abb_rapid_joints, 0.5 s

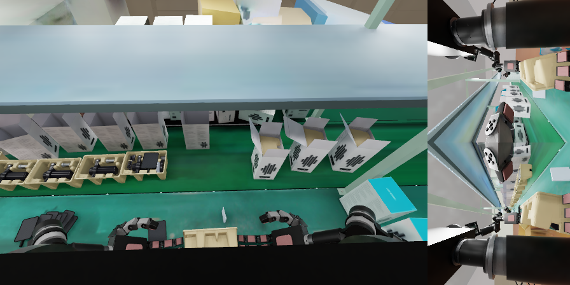R joints 111 -49 -138 -101 70 61 127, 277 -171 205, 78 57 -24, -62 70 -36, 117, tips -38 84 167, 73 206 222, 73 228 193, 70 251 164. L joints 72 48 137 103 -68 -59 49, 267 176 204, 84 -51 -20, 54 74 40, 117, tips -33 -92 163, 58 -214 208, 56 -235 178, 53 -257 149. Torso joints 34. Base. Camera 114 -1 938, 61 -2 -79, -3 -100 1
T_ROB_R: MoveAbsJ [110.7,-48.7,-138.0,-101.4,70.3,61.1,127.5], vmax, fine, tool0;
T_ROB_R: g_MoveTo 117.0;
T_ROB_R: Set_thumb [-38.0,84.2,166.6];
T_ROB_R: Set_index [73.4,205.7,222.2];
T_ROB_R: Set_middle [73.5,228.2,192.8];
T_ROB_R: Set_ring [70.2,251.2,164.3];
T_ROB_L: MoveAbsJ [72.4,48.2,137.0,103.4,-67.5,-59.2,49.1], vmax, fine, tool0;
T_ROB_L: g_MoveTo 117.4;
T_ROB_L: Set_thumb [-32.7,-92.1,163.1];
T_ROB_L: Set_index [57.6,-213.6,207.6];
T_ROB_L: Set_middle [56.3,-234.6,177.6];
T_ROB_L: Set_ring [53.2,-257.0,149.0];
Set_torso [34.3];
Set_base [0.0,0.0,0.0];

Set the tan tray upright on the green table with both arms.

T_ROB_R: MoveAbsJ [109.1,-48.3,-137.9,-102.6,69.8,60.3,128.6], vmax, fine, tool0;
T_ROB_R: Set_thumb [-38.2,84.1,166.5];
T_ROB_R: Set_index [73.6,205.6,222.1];
T_ROB_R: Set_middle [73.3,227.9,192.6];
T_ROB_R: Set_ring [70.3,251.0,164.1];
T_ROB_L: MoveAbsJ [73.4,47.7,137.1,104.2,-67.0,-58.7,48.9], vmax, fine, tool0;
T_ROB_L: g_MoveTo 117.3;
T_ROB_L: Set_thumb [-32.2,-92.4,163.0];
T_ROB_L: Set_index [56.9,-213.2,207.3];
T_ROB_L: Set_middle [55.8,-234.3,177.4];
T_ROB_L: Set_ring [52.7,-256.7,148.9];
